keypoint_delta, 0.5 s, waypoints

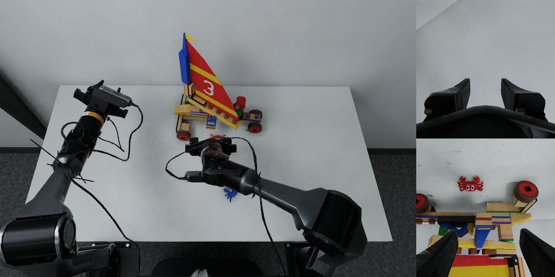R 13 736 334, -4 76 64, -100 -3 -2, 69. L -287 644 466, 7 29 95, -87 -45 20, 43. Camera 884, 1 91 42, 100 -1 0

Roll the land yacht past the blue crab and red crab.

R400544561516499491525506506 L505562421586524494584507448
